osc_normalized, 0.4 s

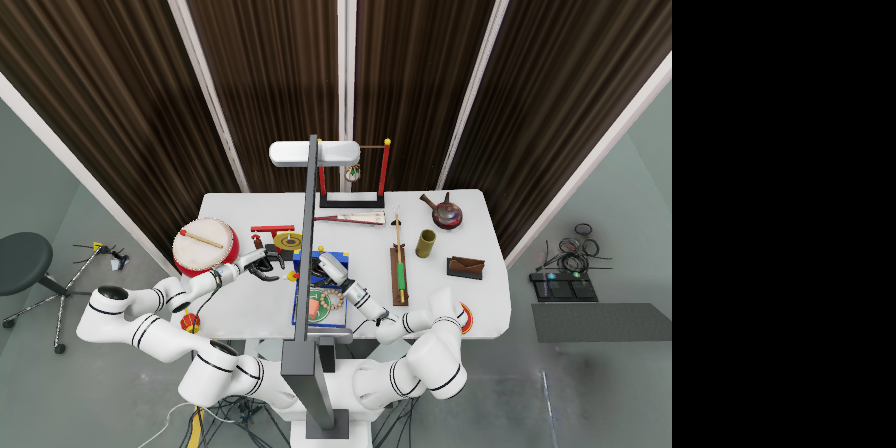R 318 96 253, -31 95 1, 81 26 52, 16, tips -8 97 112, -26 113 143, -23 74 84, -38 78 71, -54 82 61. L 334 162 233, -31 -90 -31, 95 -25 -20, 34, tips -5 93 118, 11 121 149, 15 79 82, 32 81 74, 49 84 68. Camera -158 -37 1309, 53 2 -85, 1 -100 -2

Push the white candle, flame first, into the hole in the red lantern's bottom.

[-0.001, 0.000, -0.002, 0.000, 0.000, 0.000, 1.00, 0.000, 0.000, 0.000, 0.000, 0.000, 0.000, 0.000, 0.000, 0.000, 0.000, 0.000, 0.000, 0.000, 0.000, 0.000, 0.022, 0.071, 0.022, 0.000, 0.000, 0.000, 0.18, 0.000, 0.000, 0.000, 0.000, 0.000, 0.000, 0.000, 0.000, 0.000, 0.000, 0.000, 0.000, 0.000, 0.000, 0.000]
